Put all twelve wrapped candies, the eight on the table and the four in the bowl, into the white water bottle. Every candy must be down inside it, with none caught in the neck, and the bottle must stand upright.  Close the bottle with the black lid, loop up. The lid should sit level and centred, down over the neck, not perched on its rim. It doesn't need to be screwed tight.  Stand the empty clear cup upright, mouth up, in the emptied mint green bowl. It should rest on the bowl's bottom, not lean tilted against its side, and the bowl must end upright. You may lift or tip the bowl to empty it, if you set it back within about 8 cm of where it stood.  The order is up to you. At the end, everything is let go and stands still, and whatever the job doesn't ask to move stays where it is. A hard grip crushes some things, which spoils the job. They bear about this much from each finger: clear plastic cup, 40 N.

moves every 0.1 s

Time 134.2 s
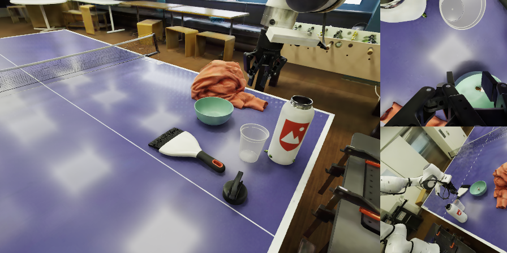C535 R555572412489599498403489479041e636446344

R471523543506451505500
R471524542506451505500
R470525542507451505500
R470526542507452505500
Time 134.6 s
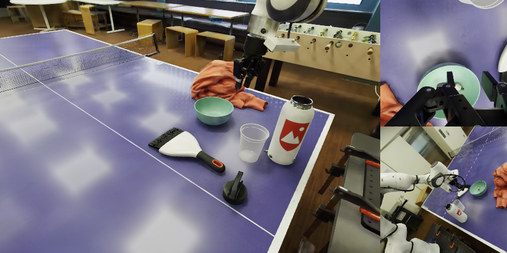C535 R547578420485599497420486442041e632451355

R469528542508452505500
R468529542509452506500
R466533543509451506500
R466536543510452507500
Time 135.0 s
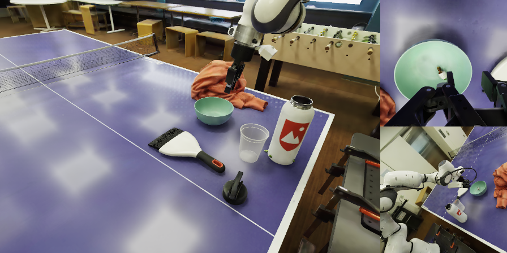C535 R537587430480598496460489409041e627462369

R464542542510453507500
R464548541510454507500
R467551536509461506500
R469553531508467505500
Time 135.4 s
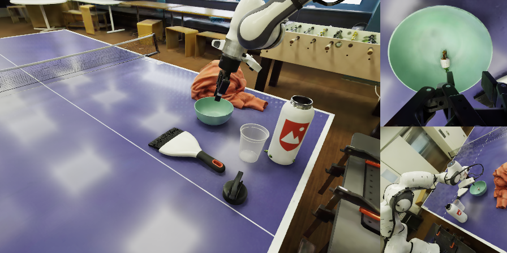C535 R527600438476597495499495400041e624476380

R476545524506478504500
R482536519505486503500
R489521515504491501500
R494509512504494500500
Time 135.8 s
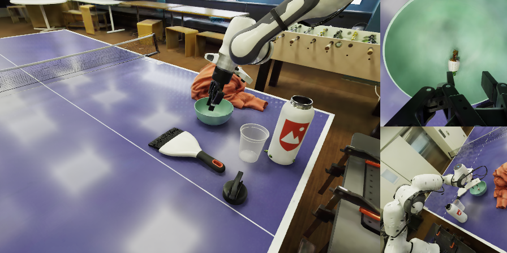C535 R522612441474596493511496401041e621488386

R498500511504495500500
R501497510504495499500
R502497509504495499500
R503498508504495499500
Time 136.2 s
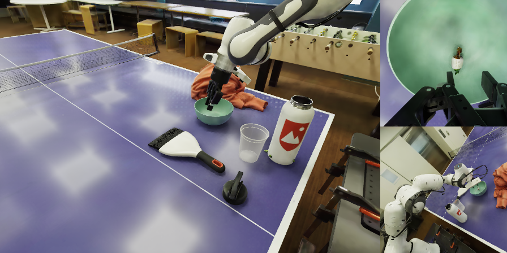C535 R521611442473596494512498401041e620489386

R504499507503496499500
R504500505502497499500
R504501503
R503501502
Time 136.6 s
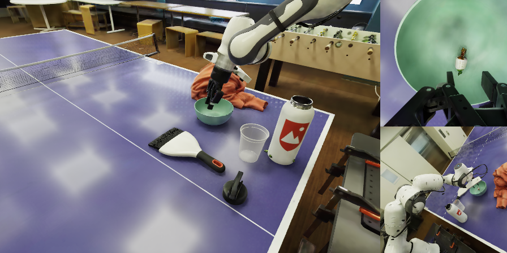C535 R521611444474596496515500401041e620489386

R502501500
hold
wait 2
R497510499500501498500
R494519499500501496500
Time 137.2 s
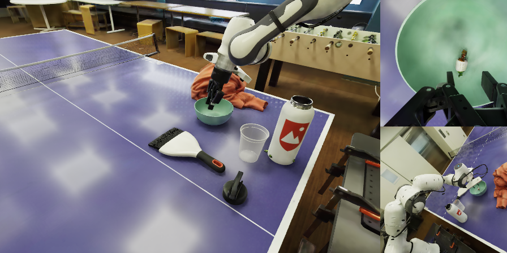C535 R522612444475597496516500401041e619489386

R492526499500501495500
R489530499500502496500
R489529500500503498500
R491526502500503499500
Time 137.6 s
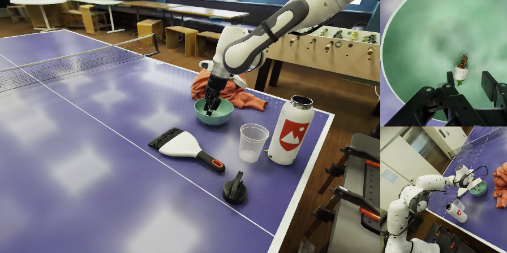C535 R520620442479598496518500402041e615494386

R492523503500503499500
R493520505500504500500
R493514504500504500500
R494508504500504501500
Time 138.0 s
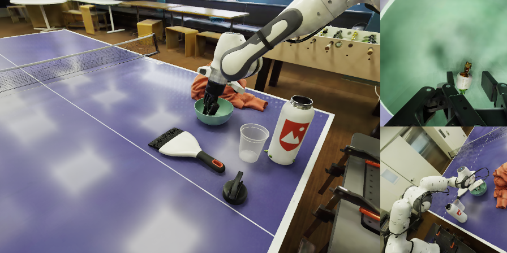C535 R519625442479598495518499402041e613498387

R495504503500503501500
R496501503500503501500
R496500502500503500500
R497501502500503500500
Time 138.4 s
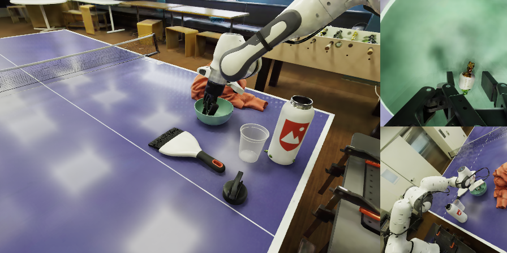C535 R519625443479598496517499401041e613499387

R497501501
R498502500
hold
R500501500500501500460
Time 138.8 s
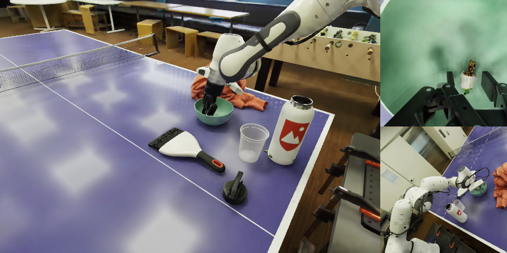C535 R518626443479598496515499401040e612500387

R500500500500500500460
R500499500500500500462
R500499500500500500472
R501499500500500500482
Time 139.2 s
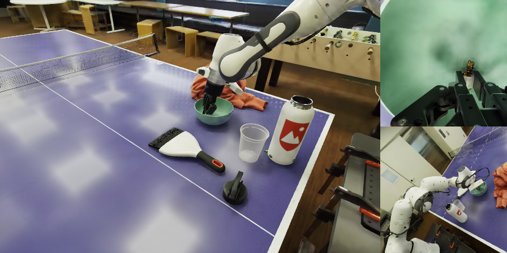C535 R518626443479598496515499401017e613500387

R501499499500500500483
R501499499500500500483
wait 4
R504486499
R507473499
R517449495
R527429489
R541415475499500497490
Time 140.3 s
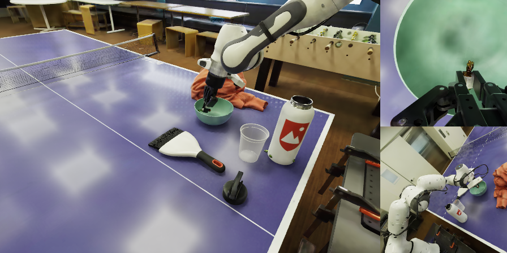C535 R519615446478597499515502401017e616492385

R553409463498500494490
R563413448498500492490
R569419438498500492490
R575429429499500491490
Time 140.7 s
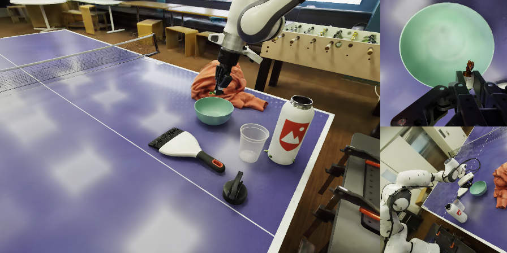C535 R531590437482598499515502401017e625470375

R579436425499500491490
R582443423499500490490
R584446423500500490490
R585451424501499491490
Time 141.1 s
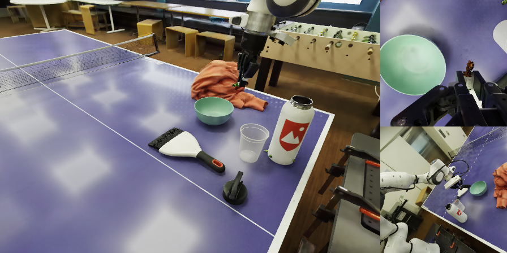C535 R548574418491600498513499401017e635451354

R586455424502499492490
R587463425502498492490
R587470426503498493490
R577486436503498495490
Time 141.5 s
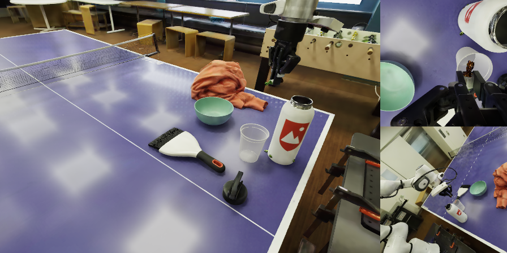C535 R569564398498600497513498401017e642441325

R567501444503498497490
R548513461503498499490
R532521475
R516517488
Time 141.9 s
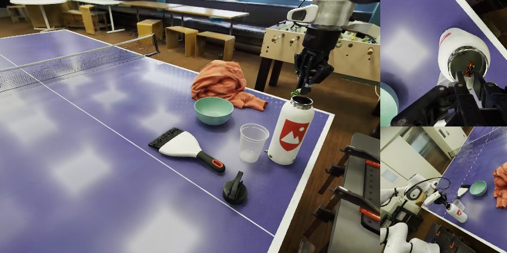C535 R583566387502600500513500401017e647441307

R507512495500497502490
R501506497499497502490
R499503498499497503490
R498502499499497503490
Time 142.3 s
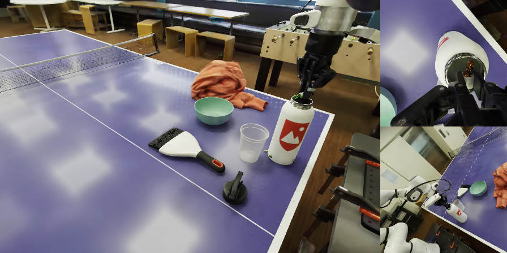C535 R584568386502600500513500401017e647441306

R498502499499497503490
R499502499
hold
hold
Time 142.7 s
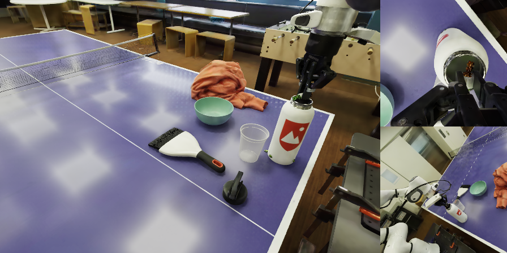C535 R583568386500600499515499401017e647441306

hold
hold
hold
hold
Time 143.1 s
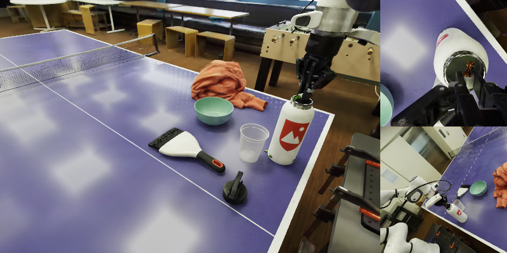C535 R583568386500600499515499401017e647441306

R501499501501501500523
R501499501501501500523
R501499500500501500523
R501499499500500499514
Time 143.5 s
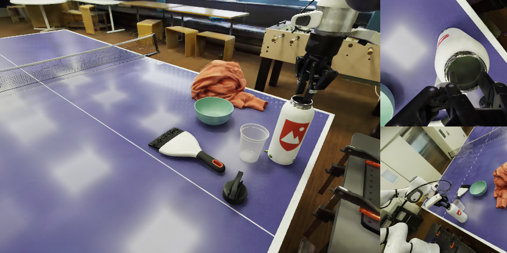C535 R583568386499600500515500401038e647441306

hold
hold
hold
hold
